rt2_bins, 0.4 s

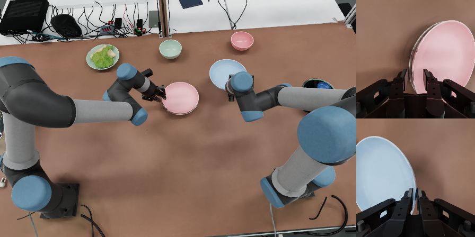R 451 -291 127, 46 -7 -88, -88 9 -47, 7. L 469 55 64, 5 -45 -89, 9 -89 45, 28. Camera -169 -9 1077, 45 -1 -89, -7 -100 -2

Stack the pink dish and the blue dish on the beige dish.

0 104 211 128 127 130 165 254 124 163 171 128 128 130 146
